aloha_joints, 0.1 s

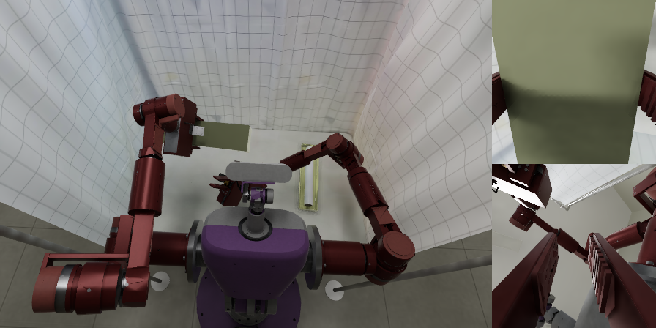R joints 12 99 135 77 -114 -98 133, 224 134 380, -30 54 79, -74 39 -55, 21. L joints 52 -108 -87 -100 146 68 106, 360 200 456, 41 -24 -88, -89 7 -44, 85. Camera -141 20 1235, 46 2 -89, 5 -100 1
[0.910, -1.881, -1.520, -1.746, 2.543, 1.180, 1.857, 0.92, 0.207, 1.725, 2.349, 1.345, -1.990, -1.709, 2.321, 0.23]

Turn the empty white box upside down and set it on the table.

[1.012, -1.920, -1.536, -1.824, 2.542, 1.028, 1.624, 0.47, 0.196, 1.732, 2.328, 1.384, -1.996, -1.699, 2.274, 0.69]
